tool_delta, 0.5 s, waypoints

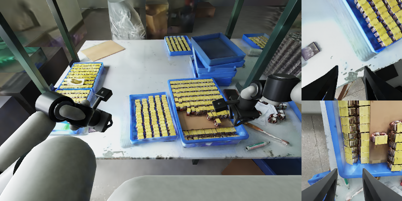R 329 483 362, 0 100 -1, 1 1 100, 35. L -179 468 350, 21 87 45, 90 0 -43, 37. Base. Camera 643, -1 71 71, 100 1 0

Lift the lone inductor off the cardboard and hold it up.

R500500500500500500501 L500500500500500500501 B524502501
